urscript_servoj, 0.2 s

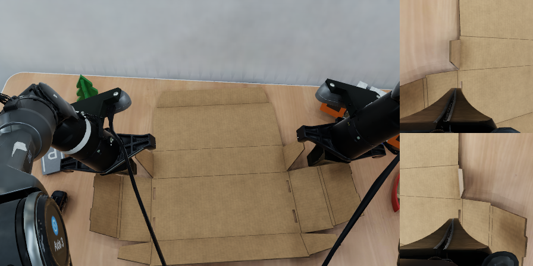R joints -20 100 -63 27 64 -35, 314 -155 85, 9 40 -91, 10 -91 -40, 0. L joints 19 88 -49 -28 56 27, 274 165 82, 18 -36 -91, 13 -91 39, 0. Camera -30 23 655, 56 4 -83, 7 -100 0
servoj([-0.3453, 1.7371, -1.0969, 0.4702, 1.1119, -0.6022]) # right
rq_move(255) # right
servoj([0.3300, 1.5440, -0.8508, -0.4804, 0.9836, 0.4669]) # left
rq_move(255) # left

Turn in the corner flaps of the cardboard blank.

servoj([-0.4516, 1.6603, -0.9691, 0.4445, 1.0941, -0.7143]) # right
servoj([0.4456, 1.4366, -0.7151, -0.4645, 0.9997, 0.5850]) # left
